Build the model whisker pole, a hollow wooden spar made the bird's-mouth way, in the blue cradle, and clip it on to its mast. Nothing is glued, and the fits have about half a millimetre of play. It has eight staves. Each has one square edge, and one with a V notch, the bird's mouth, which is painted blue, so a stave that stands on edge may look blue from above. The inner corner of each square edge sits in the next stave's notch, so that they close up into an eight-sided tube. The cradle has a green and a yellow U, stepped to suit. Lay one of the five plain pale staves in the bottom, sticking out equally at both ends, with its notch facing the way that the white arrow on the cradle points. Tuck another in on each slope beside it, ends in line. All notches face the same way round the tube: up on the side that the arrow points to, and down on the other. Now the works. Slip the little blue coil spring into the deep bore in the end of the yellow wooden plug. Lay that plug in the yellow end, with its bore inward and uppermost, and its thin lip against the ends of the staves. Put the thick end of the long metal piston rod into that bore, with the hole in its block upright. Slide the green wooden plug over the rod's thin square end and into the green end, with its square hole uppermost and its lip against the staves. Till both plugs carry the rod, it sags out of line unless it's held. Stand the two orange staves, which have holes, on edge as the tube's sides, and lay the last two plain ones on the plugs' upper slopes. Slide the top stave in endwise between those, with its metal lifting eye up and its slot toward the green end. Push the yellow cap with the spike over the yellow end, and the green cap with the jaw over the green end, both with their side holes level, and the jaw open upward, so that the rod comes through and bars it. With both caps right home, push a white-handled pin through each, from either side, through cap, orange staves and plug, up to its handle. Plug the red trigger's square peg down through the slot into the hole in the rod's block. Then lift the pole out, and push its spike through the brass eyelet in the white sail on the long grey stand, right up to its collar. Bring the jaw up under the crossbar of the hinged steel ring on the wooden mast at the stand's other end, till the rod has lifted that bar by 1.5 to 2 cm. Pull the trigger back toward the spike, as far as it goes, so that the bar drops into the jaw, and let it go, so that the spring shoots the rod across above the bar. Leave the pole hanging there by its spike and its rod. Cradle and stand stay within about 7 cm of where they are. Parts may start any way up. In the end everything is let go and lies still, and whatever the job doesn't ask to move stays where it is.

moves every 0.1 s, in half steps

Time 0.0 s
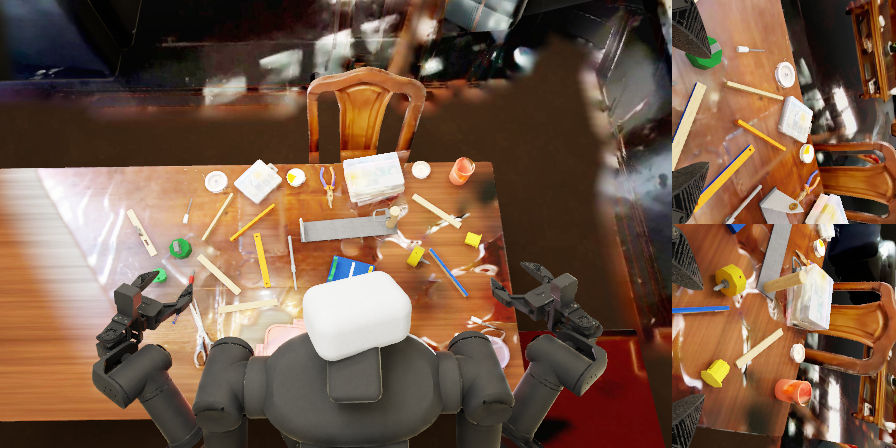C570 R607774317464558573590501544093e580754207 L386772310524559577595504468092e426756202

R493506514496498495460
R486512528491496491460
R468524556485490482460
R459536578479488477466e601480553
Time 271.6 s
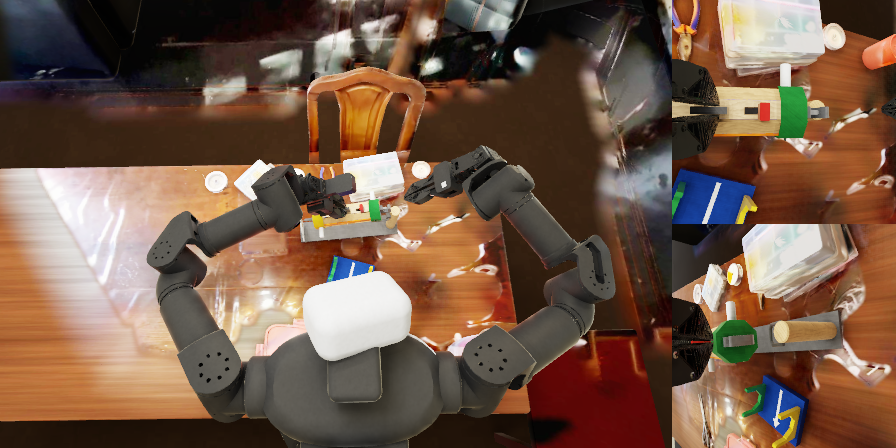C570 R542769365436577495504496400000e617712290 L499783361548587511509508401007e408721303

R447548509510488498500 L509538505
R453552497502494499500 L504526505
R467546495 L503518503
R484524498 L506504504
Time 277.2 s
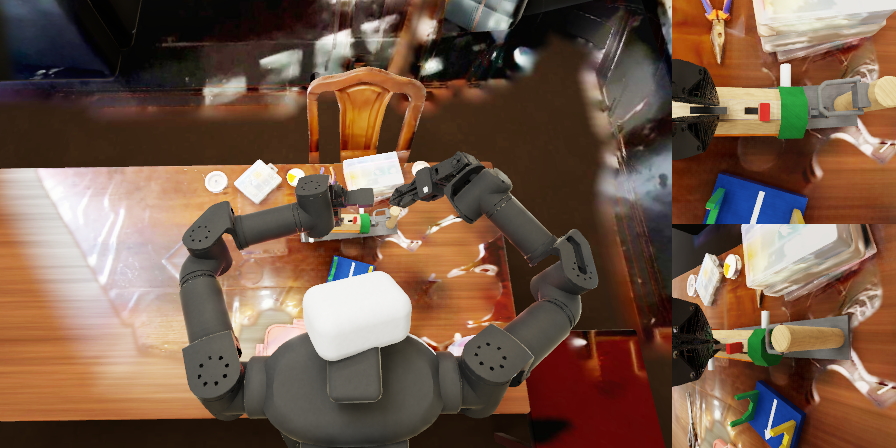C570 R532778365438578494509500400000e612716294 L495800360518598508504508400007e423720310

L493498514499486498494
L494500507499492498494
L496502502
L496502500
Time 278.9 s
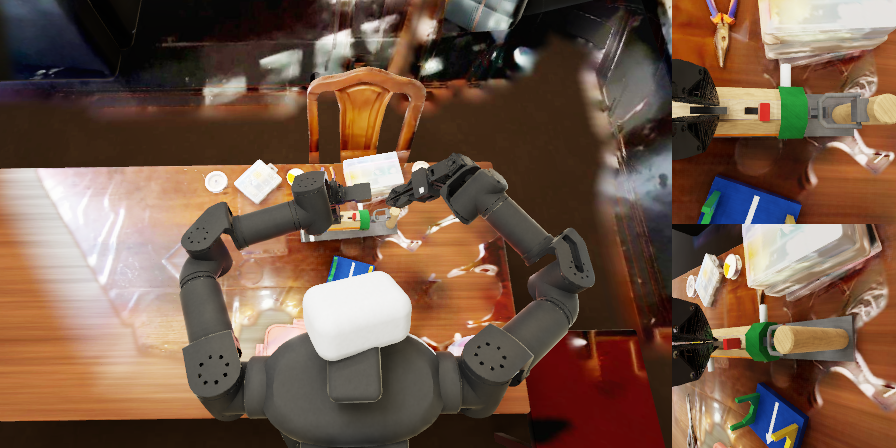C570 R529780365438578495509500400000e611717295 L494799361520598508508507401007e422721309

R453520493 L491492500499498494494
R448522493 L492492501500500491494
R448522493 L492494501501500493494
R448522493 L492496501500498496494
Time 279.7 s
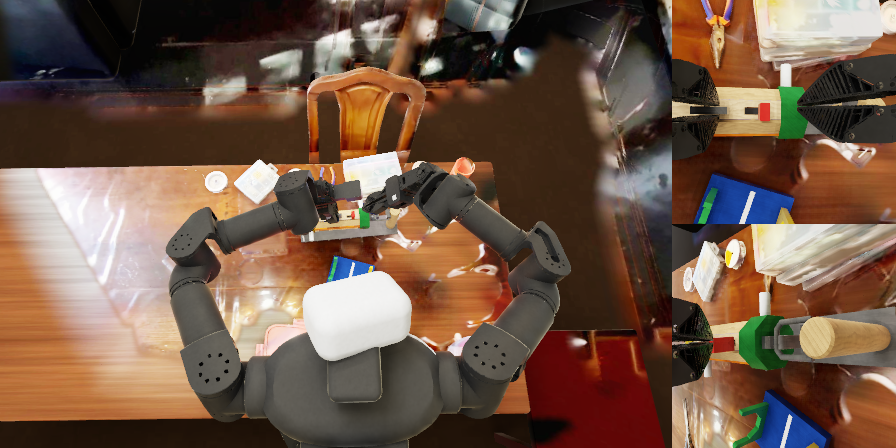C570 R513788364438578494509500400000e603723299 L493796361530595509509506401007e415722306

R485528496 L492498501500498496494
R488524497 L492500501
R488522497 L494502501
R491512500 L494502501
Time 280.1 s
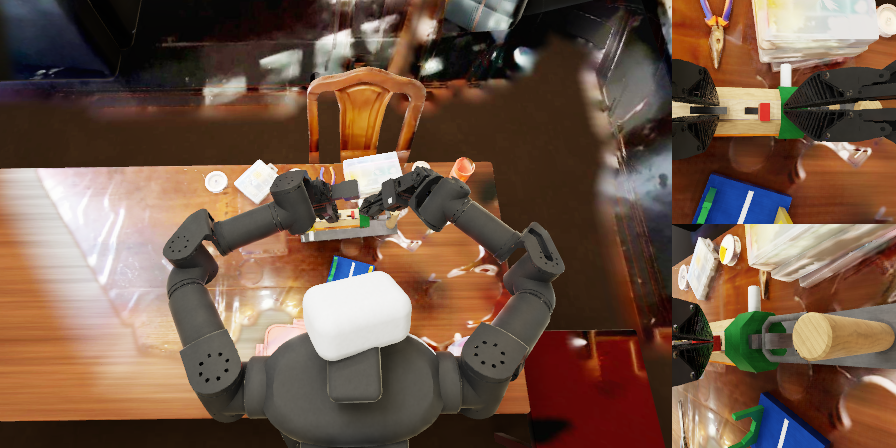C570 R511793363438578494509500400000e601724300 L493796361532594509509506401007e414723305

R495504498 L494502501
L494502501
L494502501
L494502501
L494502501
L494502501
L494502501
L496502500
L496502502
L496502502
L496504502
L496504502
L496502502
L496502502
R498506501 L496502500
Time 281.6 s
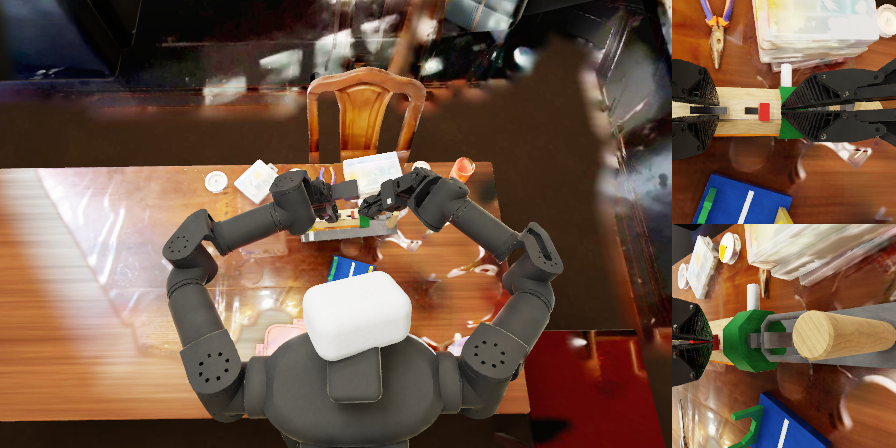C570 R510793363438578494509500400000e601725300 L493796361532594509509506401007e414723305

R494510501 L496502502
R491512500 L496502502
R490510498 L496504502
R490506498 L496502502
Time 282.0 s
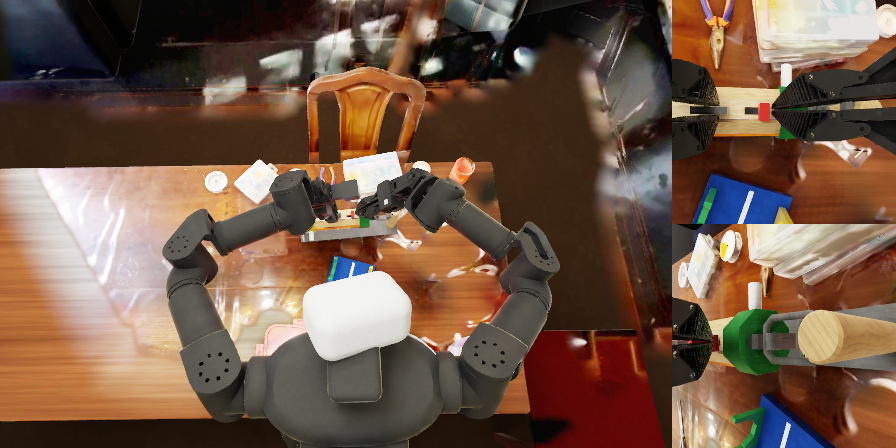C570 R508794363438578494509500400000e599726301 L493796361532594509509506401007e414723305

R490506498 L496502502
R488504499 L496502502
R486502498 L496502500
R483502497 L497502499
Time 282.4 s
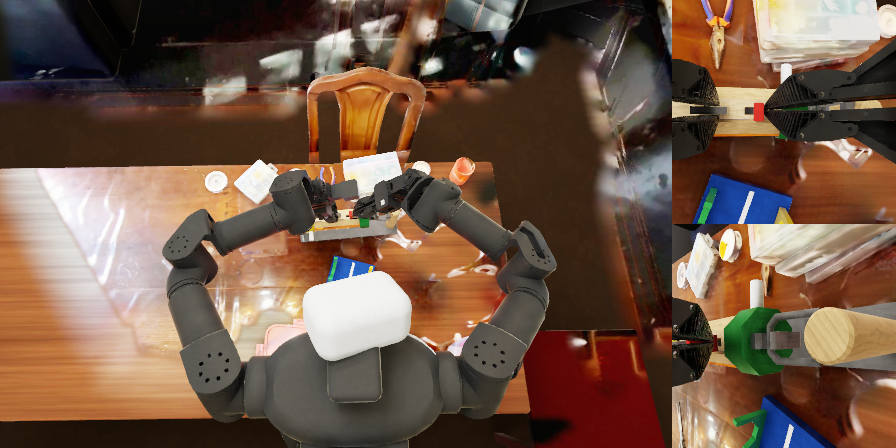C570 R506795363438578494509500400000e598726301 L492796361532594509509506401007e414723305

R483500497
R485498496
R486498498
R490498498
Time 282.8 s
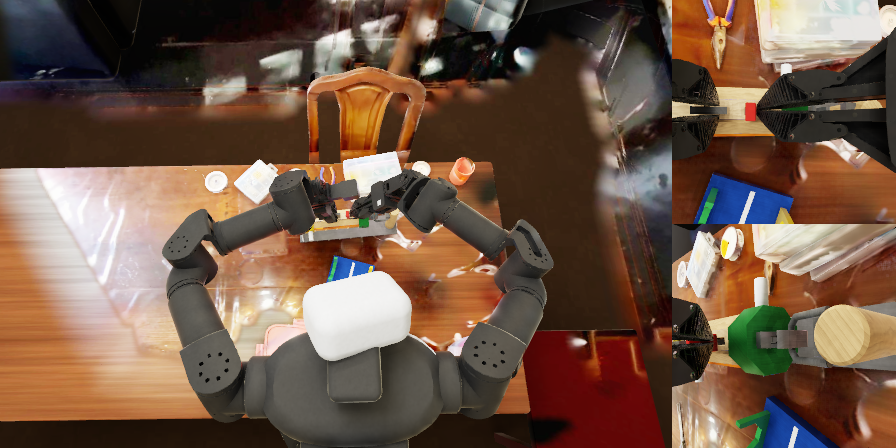C570 R503795363438578494509500400000e597726302 L492796361531595509510506401007e414723305

R493498499
R497498497
R497498497
R497498497
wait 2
R509498500
R521498502
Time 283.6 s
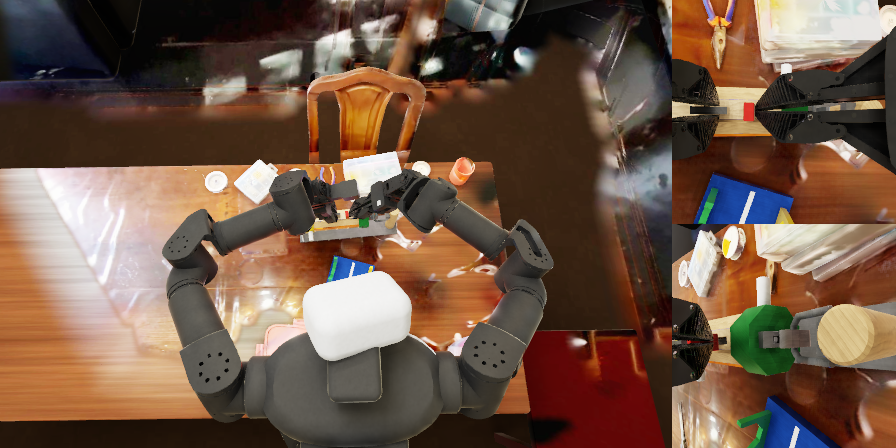C570 R504795363438578494509500400000e597726302 L492796361531595509510506401007e414723305

R532496503
R537492505
R540472506
R541458508
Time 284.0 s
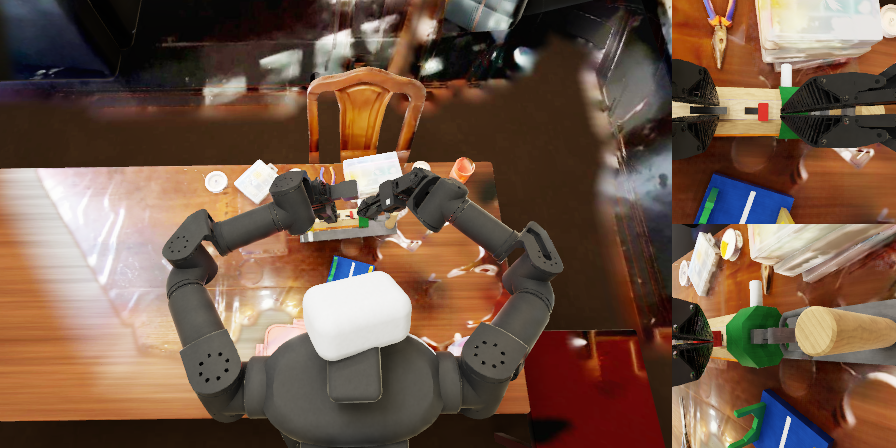C570 R510792362438578493510499400000e602724300 L492796361531595509510506401007e414723305

R554452513
R569458512
R581460514
R579460515
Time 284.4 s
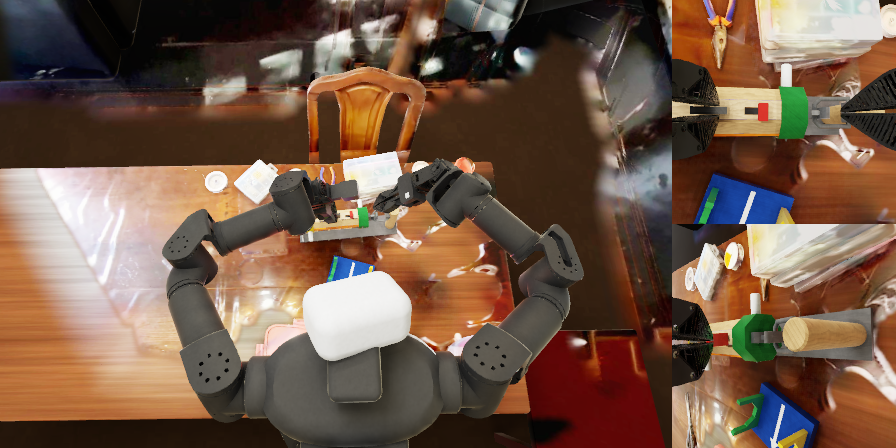C570 R521784363438578493510499401000e608719297 L492796361531595509510506401007e414723305

R570464514
R563468513
R539482509
R517494508
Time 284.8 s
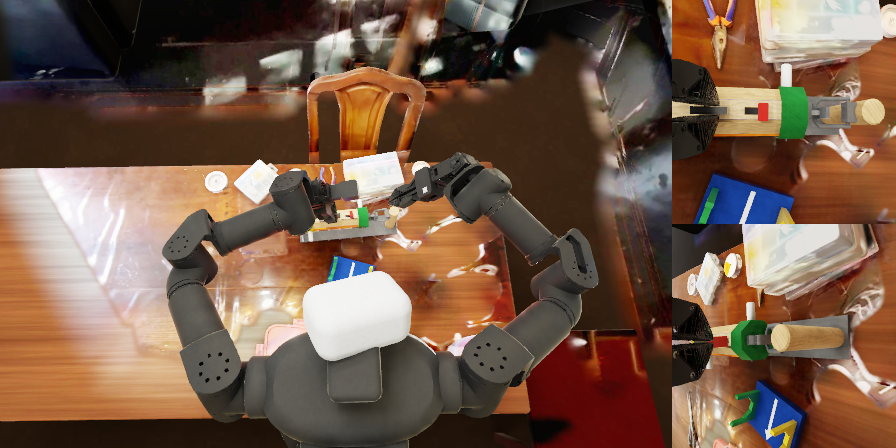C570 R532778365438578494510500400000e612715294 L492796361531595509510506401007e414723305

R505500502
R505500502
R505500502
R505500502
R505500502
R503500503
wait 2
L501502502
L500504500499500503494
L498504501500500504494
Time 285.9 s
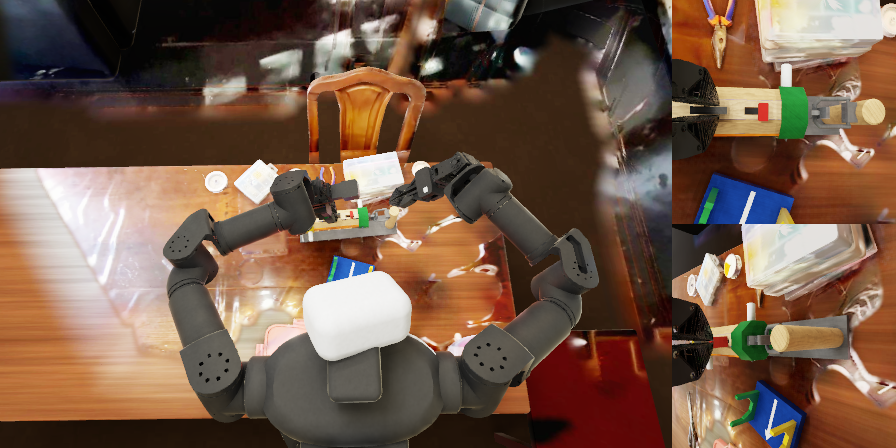C570 R532778365438578494509500400000e612715294 L492796361531595509509506401007e414723306

L498504501
hold
hold
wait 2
L498502501501498502520
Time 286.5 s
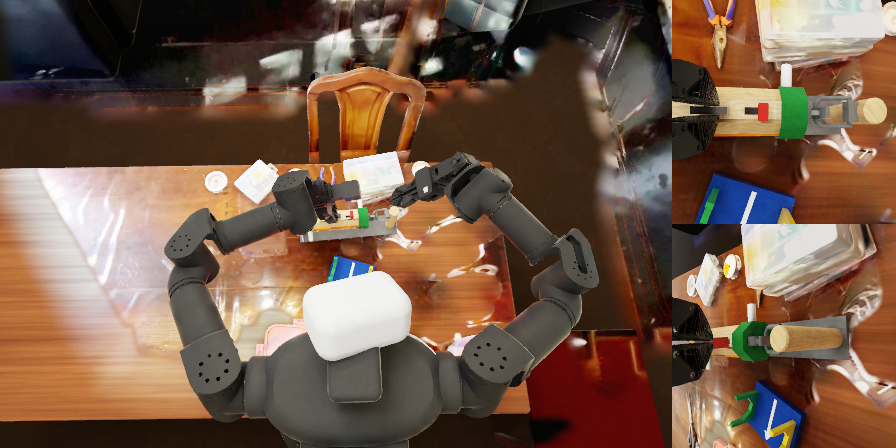C570 R532778365438578494509500400000e612715294 L492797361530595509509506401007e415722306

L498502501501498502520
L499500498501500502517
L502502495500500500508
L502504495
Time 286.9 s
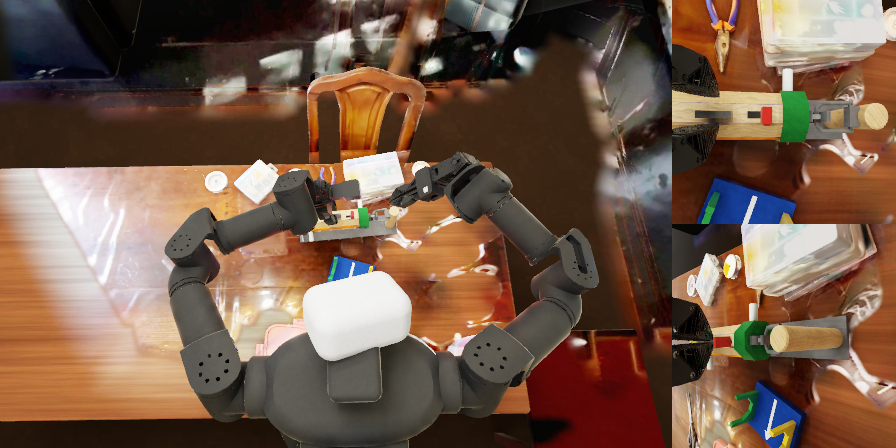C570 R532778365438578494509500400000e612715294 L492796362529595510510508401024e415722306

L501504493
L501504493
L502504495
L498498495
L497492493
L491472491
L487458491
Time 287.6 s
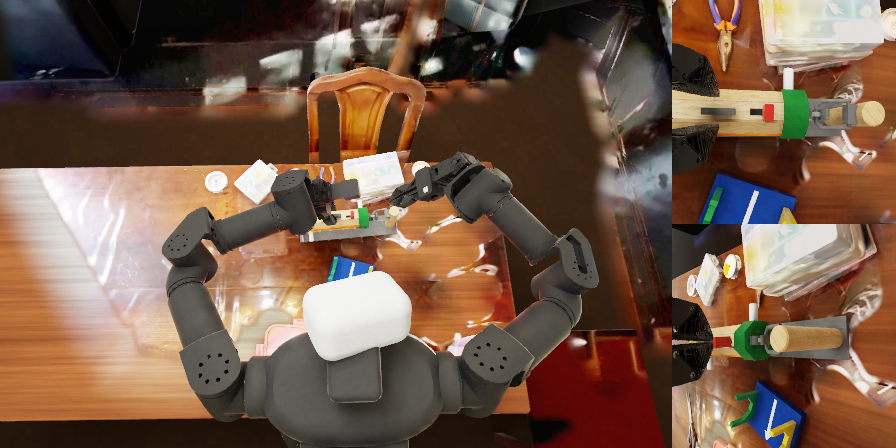C570 R532778365438578494509500400000e612715294 L491794361529595510510507401025e414721306

L481444493
L481440491
L483444492
L486450493
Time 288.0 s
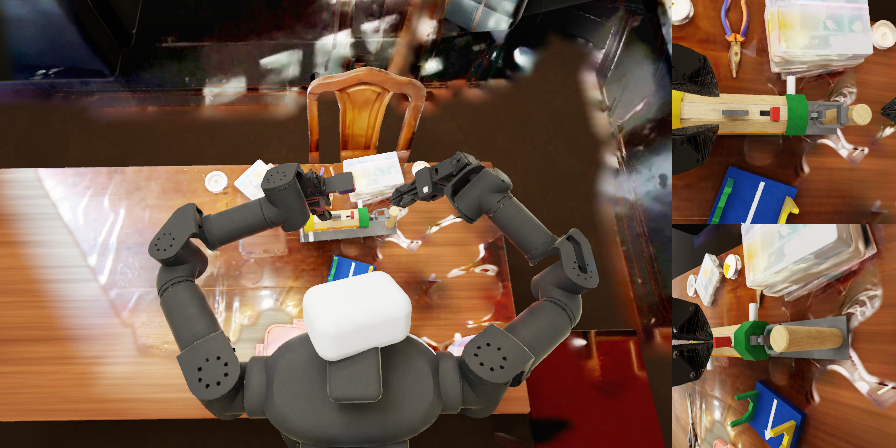C570 R532778365438578494509500400000e612715294 L487781360529595510510507401025e410715306

L491474495
L497492497
L499504494
L499504494
L499504494
L499504494
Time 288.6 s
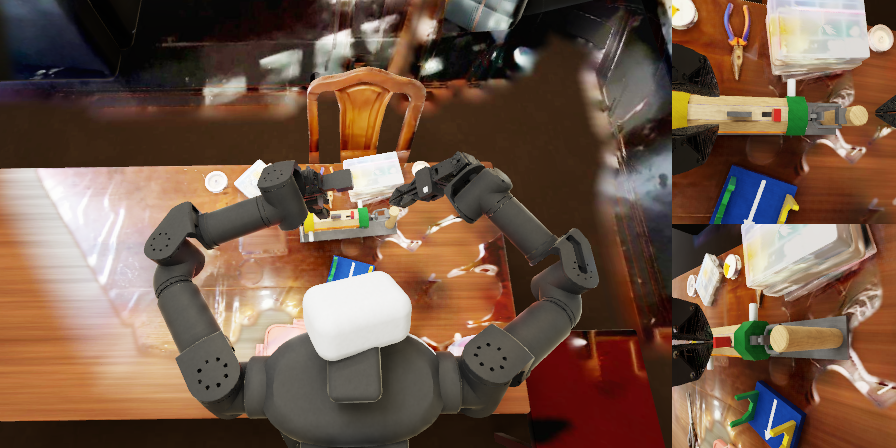C570 R532778365438578494509500400000e612715294 L486778360529595510510508401025e409713306

L500504496
L500504496
L501504497
hold
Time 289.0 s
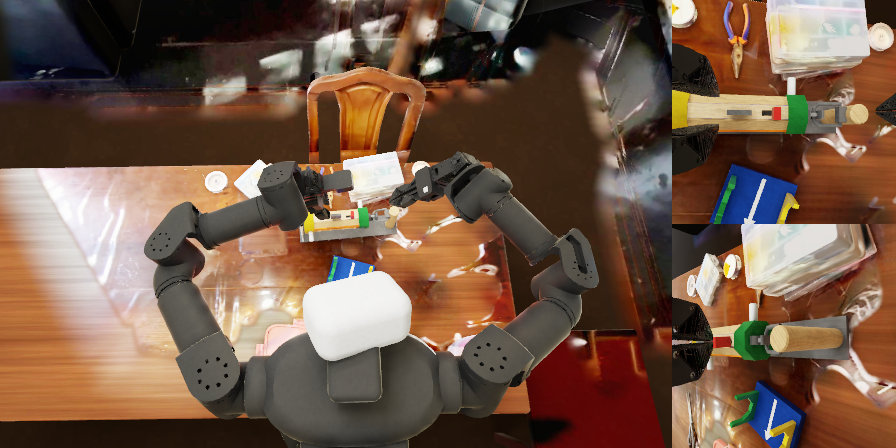C570 R532778365438578494509500400000e612715294 L486779360529595510510507401025e409713306

hold
hold
hold
hold
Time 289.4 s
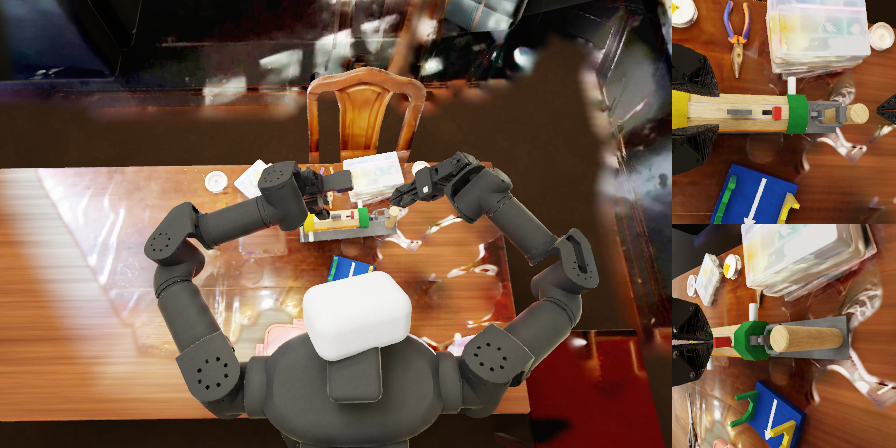C570 R532778365438578494509500400000e612715294 L486779360529595510510507401025e409713306

hold
hold
hold
hold
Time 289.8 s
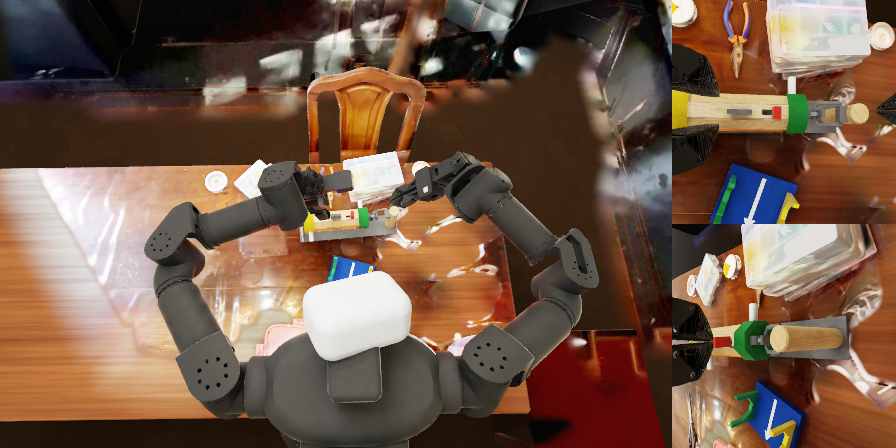C570 R532778365438578494509500400000e612715294 L486779360529595510510507401025e409713306

done
